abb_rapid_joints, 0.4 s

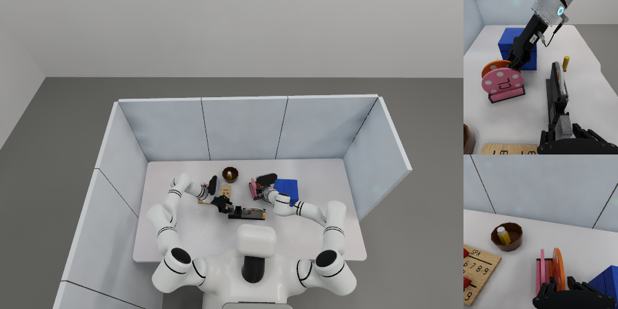R joints 53 98 -144 -77 -157 -50 246, 498 -80 89, 62 17 -77, 27 -96 0, 25. L joints -49 -97 111 34 81 74 -82, 386 89 86, -2 -65 -76, -100 3 0, 37. Camera -181 45 1381, 57 3 -82, 2 -100 -2
T_ROB_R: MoveAbsJ [53.5,98.0,-144.2,-77.1,-156.7,-50.3,245.7], vmax, fine, tool0;
T_ROB_R: g_MoveTo 24.7;
T_ROB_L: MoveAbsJ [-48.9,-96.8,110.9,33.8,80.8,74.1,-81.8], vmax, fine, tool0;
T_ROB_L: g_MoveTo 36.9;

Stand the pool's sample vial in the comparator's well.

T_ROB_R: MoveAbsJ [53.5,95.1,-143.6,-83.9,-155.6,-54.9,246.2], vmax, fine, tool0;
T_ROB_R: g_MoveTo 26.4;
T_ROB_L: MoveAbsJ [-47.1,-94.2,111.0,41.8,81.3,74.4,-88.7], vmax, fine, tool0;
T_ROB_L: g_MoveTo 38.4;
